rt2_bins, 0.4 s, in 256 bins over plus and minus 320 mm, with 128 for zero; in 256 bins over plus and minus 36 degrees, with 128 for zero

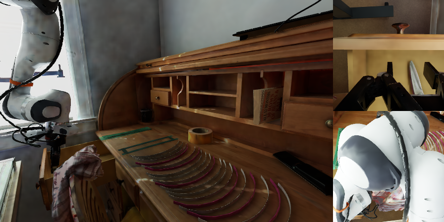R 197 272 -59, -21 2 -98, 6 100 1, 51. Camera 195 -562 316, 60 77 -20, 79 -62 -4

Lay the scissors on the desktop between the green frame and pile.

0 143 133 134 126 111 129 111
